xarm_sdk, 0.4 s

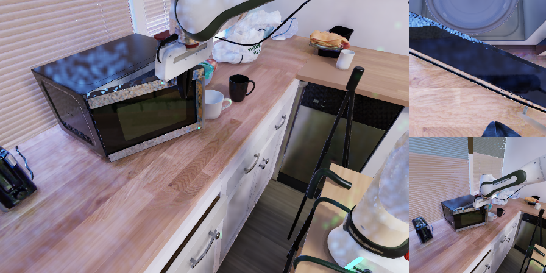R 569 -2 212, 12 1 -99, -2 -100 -2, 0. Camera 182 472 569, 42 -63 -65, -83 -55 0
arm.set_servo_cartesian([569.0, -2.2, 212.1, -179.1, -7.0, -1.1])
arm.set_gripper_position(0)

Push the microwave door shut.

arm.set_servo_cartesian([570.3, -7.4, 218.1, -180.1, -6.6, -0.4])
